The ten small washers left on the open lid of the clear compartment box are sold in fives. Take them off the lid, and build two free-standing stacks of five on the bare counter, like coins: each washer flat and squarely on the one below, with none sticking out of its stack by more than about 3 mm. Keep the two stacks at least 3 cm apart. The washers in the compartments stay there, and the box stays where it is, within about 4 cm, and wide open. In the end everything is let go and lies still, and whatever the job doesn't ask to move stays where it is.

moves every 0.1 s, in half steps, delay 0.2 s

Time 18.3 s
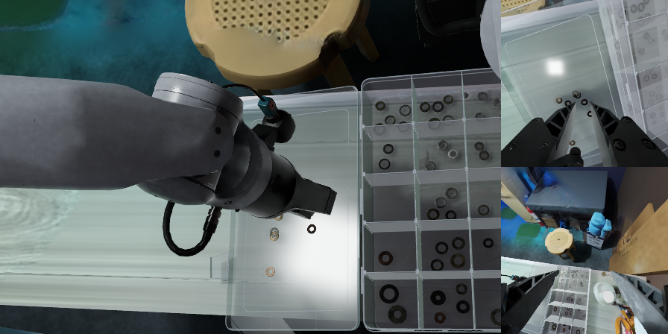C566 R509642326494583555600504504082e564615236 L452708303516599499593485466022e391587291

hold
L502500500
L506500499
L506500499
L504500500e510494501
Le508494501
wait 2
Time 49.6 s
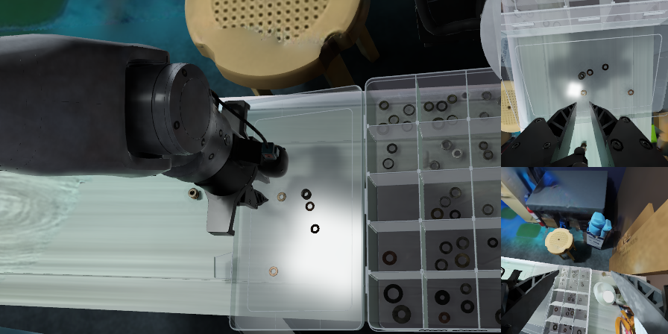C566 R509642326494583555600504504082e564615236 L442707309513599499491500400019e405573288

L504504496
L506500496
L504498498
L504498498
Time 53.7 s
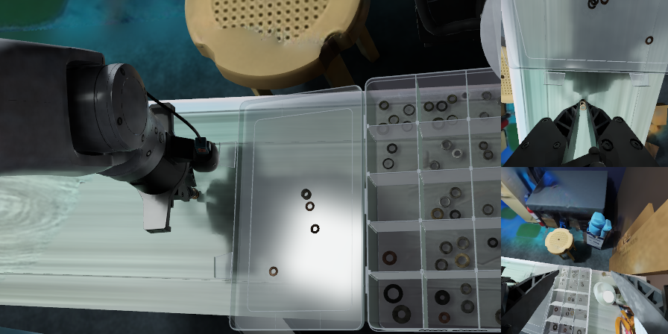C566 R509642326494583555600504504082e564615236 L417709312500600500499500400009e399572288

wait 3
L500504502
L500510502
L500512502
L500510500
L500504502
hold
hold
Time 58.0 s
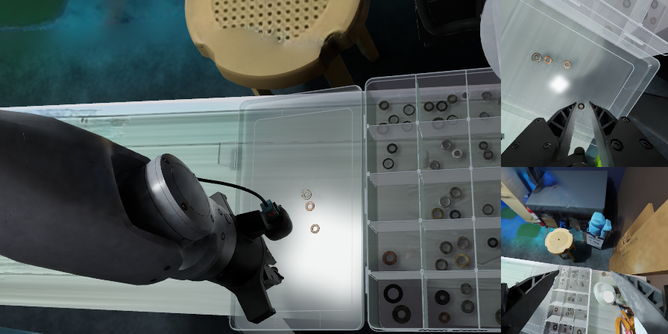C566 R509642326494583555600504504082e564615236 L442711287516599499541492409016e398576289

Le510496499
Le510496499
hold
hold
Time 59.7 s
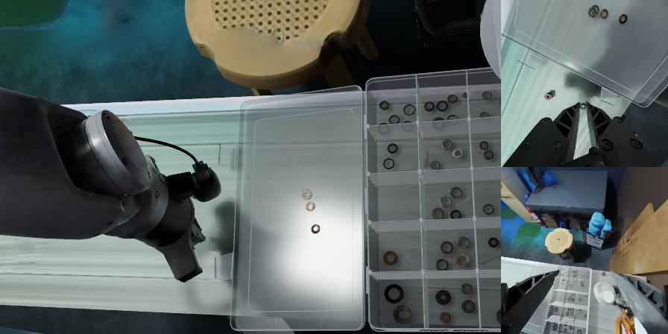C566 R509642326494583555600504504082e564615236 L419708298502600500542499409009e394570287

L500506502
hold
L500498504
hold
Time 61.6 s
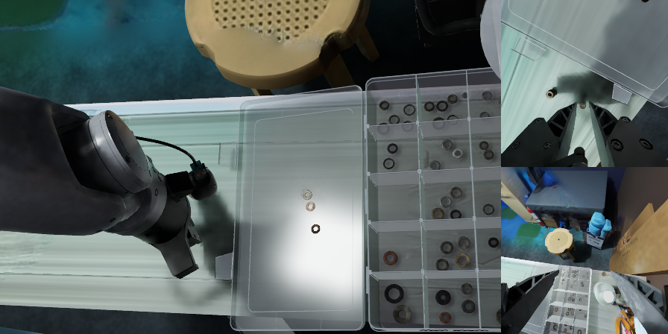C566 R509642326494583555600504504082e564615236 L417712300500600500542500409019e393573288

L558470499498482494500
L580476499499478490500
L596486498499476490500
L602494497497472490500
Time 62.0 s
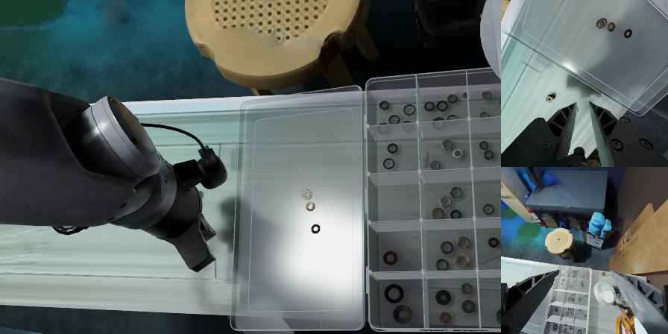C566 R509642326494583555600504504082e564615236 L425706299504600499552497415019e394571287

L602502493497474490500
L596506494497476490500
L574508494497480490500e521528510
L554508497497482492500
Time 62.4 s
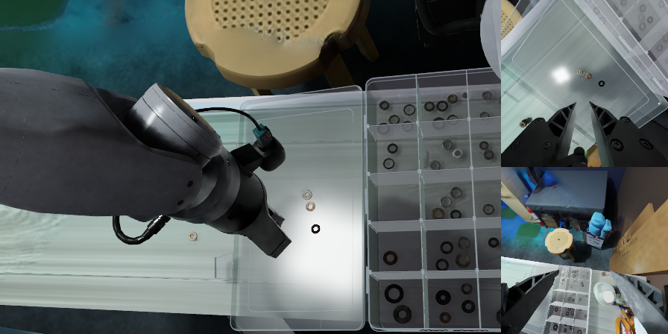C566 R509642326494583555600504504082e564615236 L445705299511599499568492428019e398574289

L528506498498488496500
L510504499
L500502498
Le512496499
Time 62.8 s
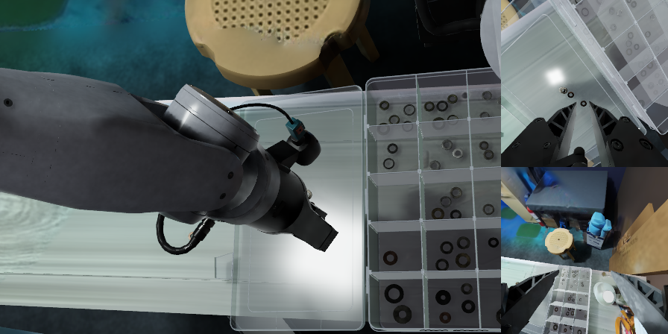C566 R509642326494583555600504504082e564615236 L454706298516599499575487435019e401577290

Le512496499
hold
hold
hold
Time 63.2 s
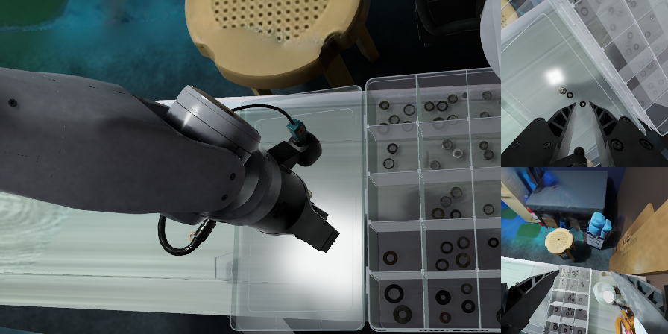C566 R509642326494583555600504504082e564615236 L455707298516599499575487435019e402577290

L500504500
L502510500
L502510500
L502510498
L502508500e524496498
L502506500e526492498
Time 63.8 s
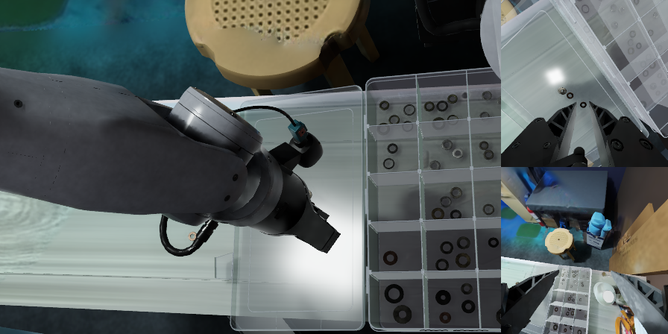C566 R509642326494583555600504504082e564615236 L455708298516599499575487436019e403578290

L498502504
L500502504
L500500504500500500487
L502500502500500500487
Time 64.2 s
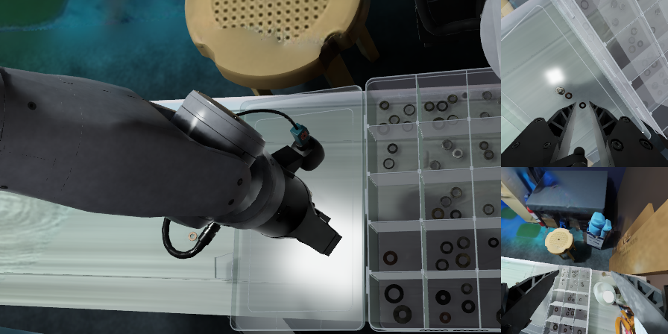C566 R509642326494583555600504504082e564615236 L455709298516599499575487435019e406577290

L500500500500500500495e516492497
Le516492497
hold
hold
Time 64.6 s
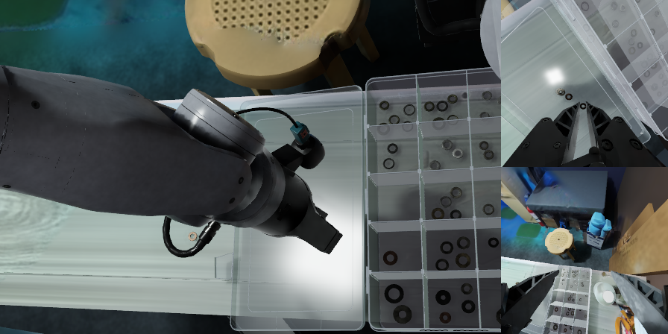C566 R509642326494583555600504504082e564615236 L455709298516599499575487436009e407577289

hold
L500496500
L500492500
L486486499500500502500
L470484501
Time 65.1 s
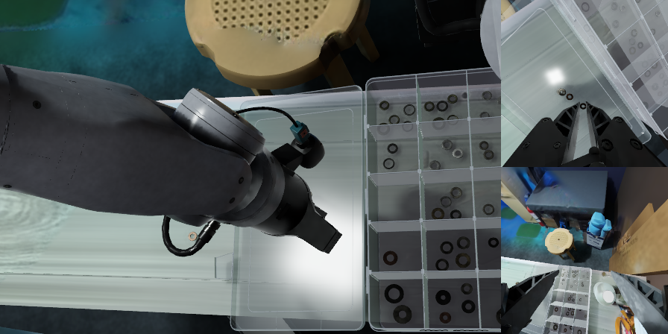C566 R509642326494583555600504504082e564615236 L455709298516599499575487435009e407576289

L440486503501500506500
L420490503501498510500e473472492
L404496502501498512500
L396500503501498512500
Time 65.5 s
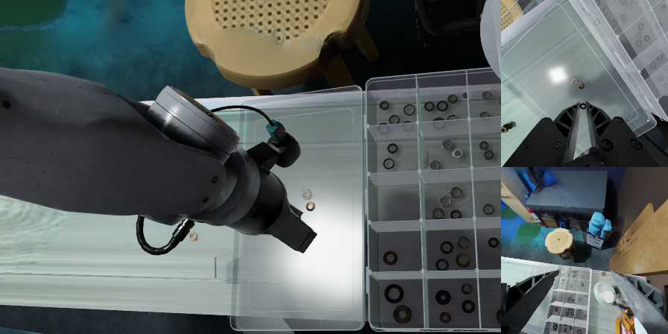C566 R509642326494583555600504504082e564615236 L446706298512599499576490435009e404572288

L398508503499498510500
L404514504499498510500
L424516502501498508500e464508501
L446516499501498506500e470512503
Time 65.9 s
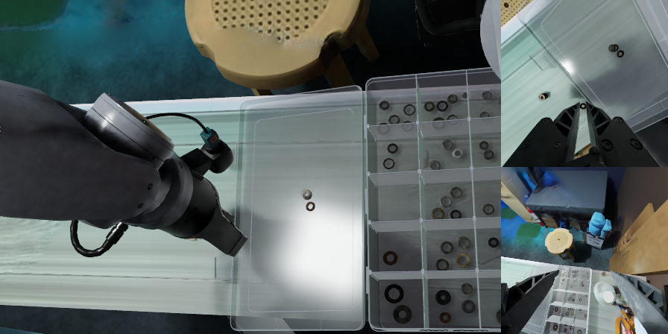C566 R509642326494583555600504504082e564615236 L426707299504600500576497435009e398569287

L473514494
L490512497
L498506500
hold
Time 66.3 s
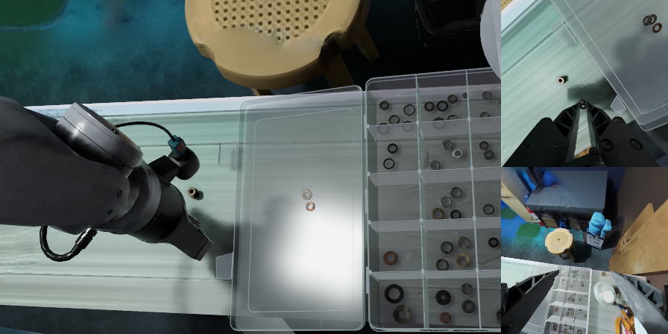C566 R509642326494583555600504504082e564615236 L417710299500600500577500436009e393571287

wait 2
L500506500
L500512500
L500510500
L500508500
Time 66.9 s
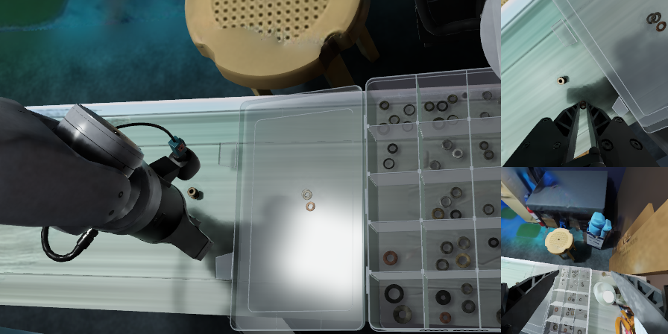C566 R509642326494583555600504504082e564615236 L417711299501600500577500436009e393572288

L500504500
hold
hold
hold
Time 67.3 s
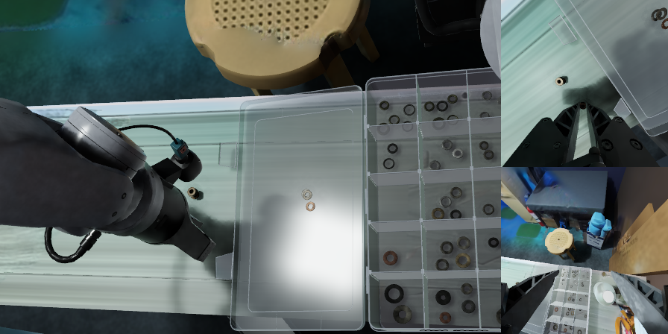C566 R509642326494583555600504504082e564615236 L417712299501600500577499436009e393573288

L500500500500502502511
L500500500500500502511
L500490500500500500507
L500482500
L514474503500492498500
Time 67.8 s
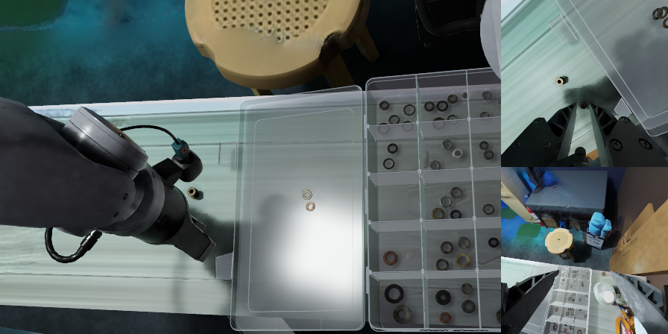C566 R509642326494583555600504504082e564615236 L416712299500600500577500436019e394573288

L529472506498484496500
L559474511498476494500
L580478515499468492500
L596486516499464488500
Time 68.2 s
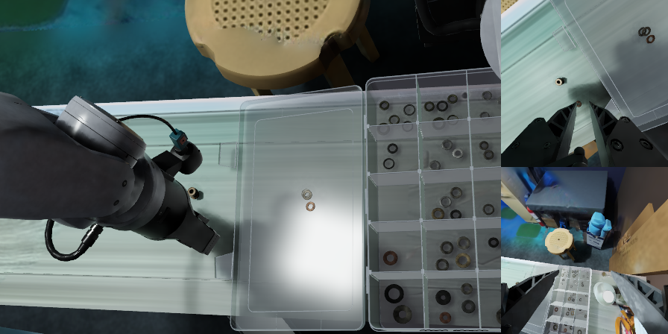C566 R509642326494583555600504504082e564615236 L420708300502600498582498443019e394570287

L602496516497462488500
L599502514497464490500e499544516
L595506512497466490500e491554517
L579508507495468488500
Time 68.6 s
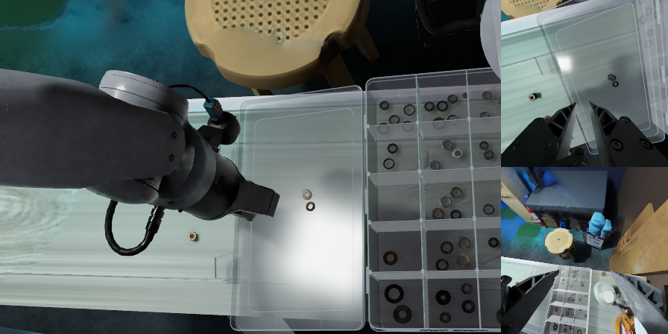C566 R509642326494583555600504504082e564615236 L439705303509600499594491468019e396573288

L559508507495474490500
L528506502498486496500e478536506
L512502499500494496500
L506500498
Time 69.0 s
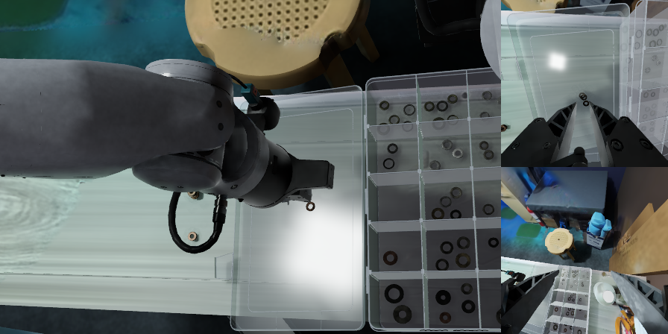C566 R509642326494583555600504504082e564615236 L452707305515599499598485488019e395581291

L504500498
hold
hold
hold
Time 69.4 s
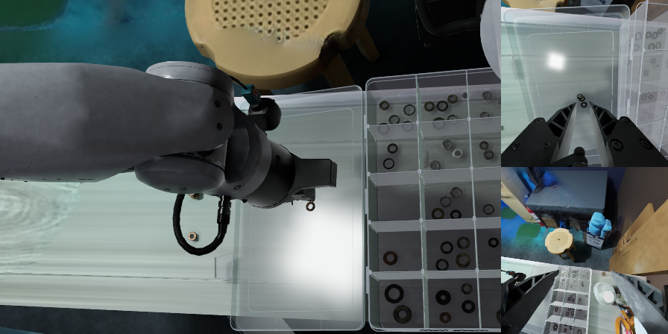C566 R509642326494583555600504504082e564615236 L453707305516599499598484490019e393584291

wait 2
L500504498
L502508498
L502510500
L502510500e486524501
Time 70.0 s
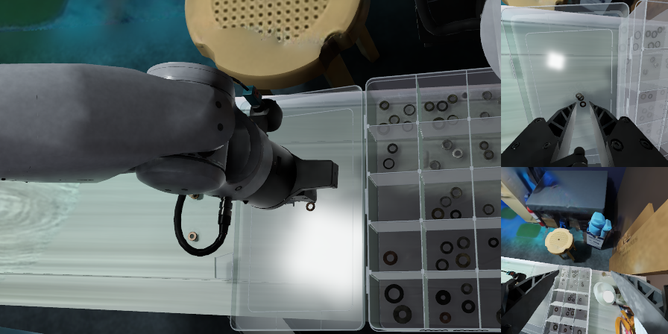C566 R509642326494583555600504504082e564615236 L453707305516599499598484490019e393585291

L500508500e484524501
L502506500
L500502504
hold
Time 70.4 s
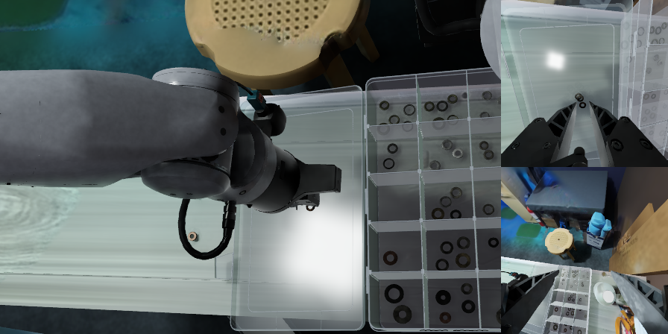C566 R509642326494583555600504504082e564615236 L454709304516599499598484490019e391588291

L500502502500500502487
L500500502500500502487
L502500500500500500495e490510499
Le488510499
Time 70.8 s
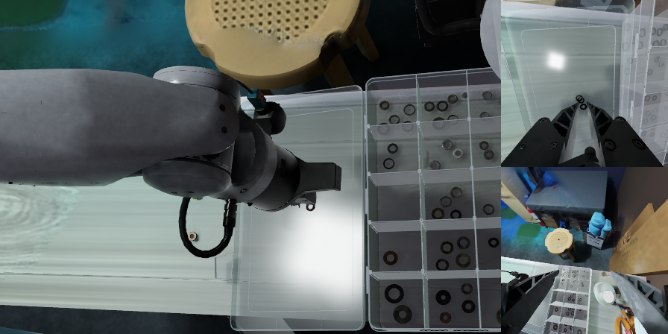C566 R509642326494583555600504504082e564615236 L454709305516599499598484490011e391588291

hold
hold
hold
L498496500
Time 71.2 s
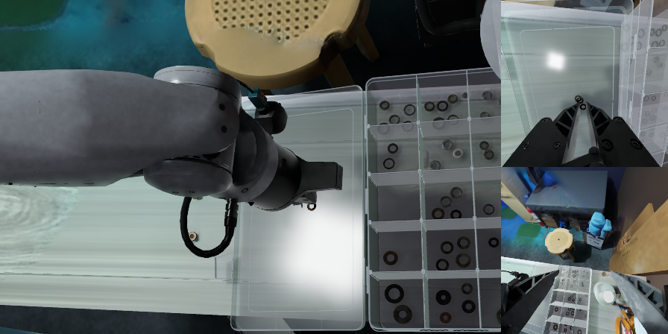C566 R509642326494583555600504504082e564615236 L454709305516599499598484490009e390589291

L498490500
L486484499500500502500
L472480498500498504500
L444484497501498506500
L421488493501500508500
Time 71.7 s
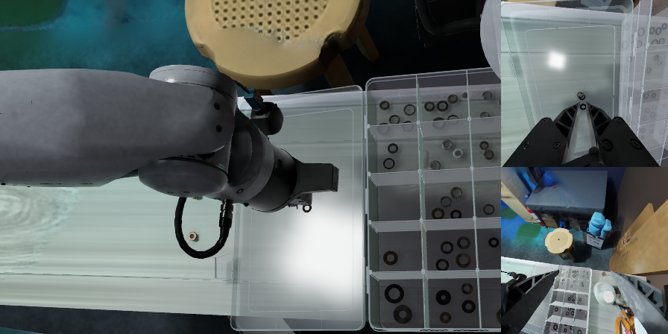C566 R509642326494583555600504504082e564615236 L452707304515599499598485490009e388587291

L405494492501500510500
L399498490501500512500e434490475
L399506488501498512500e436496475
L409512488501498510500
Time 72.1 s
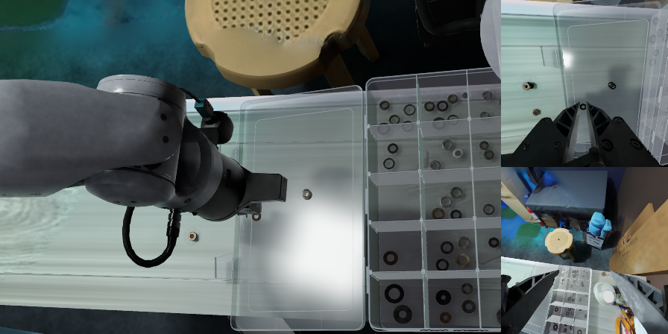C566 R509642326494583555600504504082e564615236 L436706302508600499599492490009e380583288

L429514490501498508500
L447512494501498506500
L472510498
L490508501
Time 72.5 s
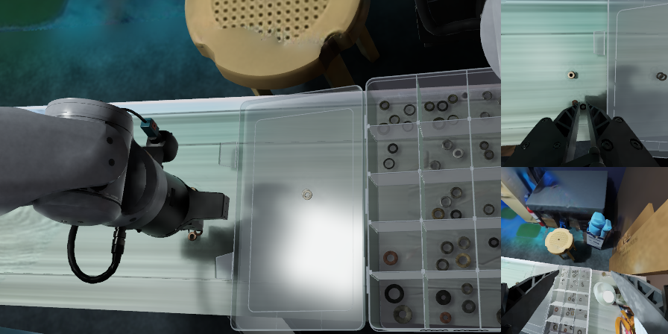C566 R509642326494583555600504504082e564615236 L419708300501600499600499490009e371583284

L498504502
hold
hold
hold
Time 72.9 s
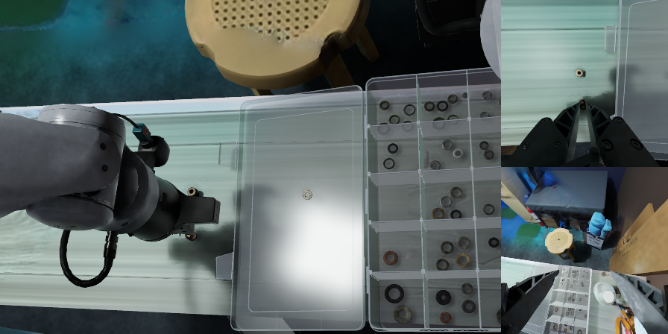C566 R509642326494583555600504504082e564615236 L417710299501600499600499491009e370583284

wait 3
L500506500
L500510500
L500510500
L502506500
Le512494505
Le512494505
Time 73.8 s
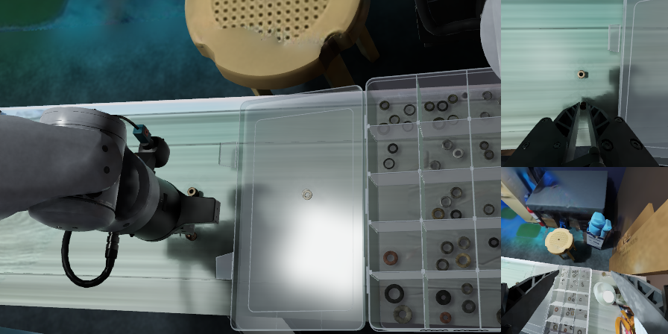C566 R509642326494583555600504504082e564615236 L416711300500600499600500491009e370584284

hold
hold
hold
L500500502500500502512
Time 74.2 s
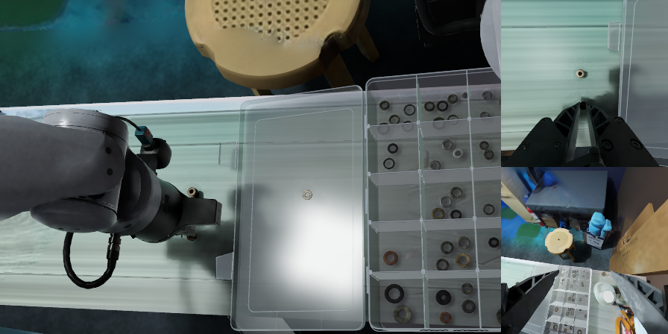C566 R509642326494583555600504504082e564615236 L416712299500600499600499491009e372584285

L500500500500500502512
L500492500502500500507
L500484498
L512478503500508498500
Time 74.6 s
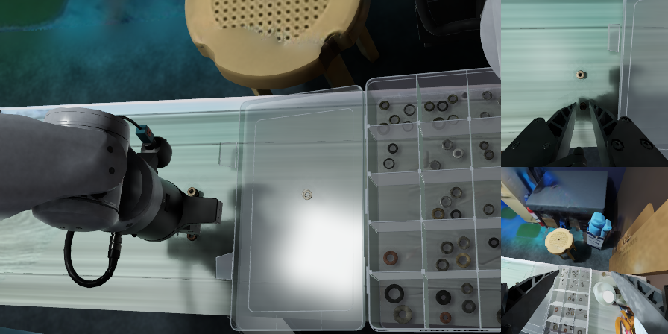C566 R509642326494583555600504504082e564615236 L417711300500600500600500491020e372583285

L527476506500516496500
L557478515503526494500
L578482518503534492500
L594490522503540490500
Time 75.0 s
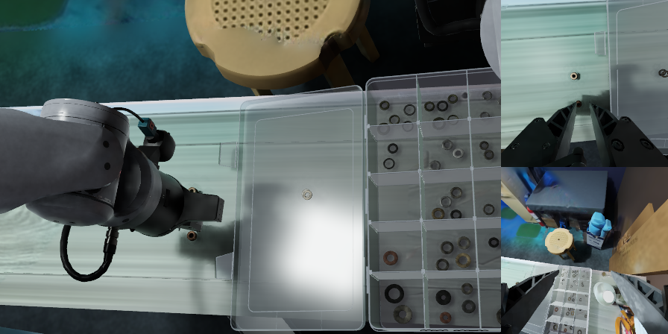C566 R509642326494583555600504504082e564615236 L420707301502600500598498483020e373581285

L598498522503542490500e574502524
L596504520503540490500e578504522
L588508521503540492500
L569510514501532494500
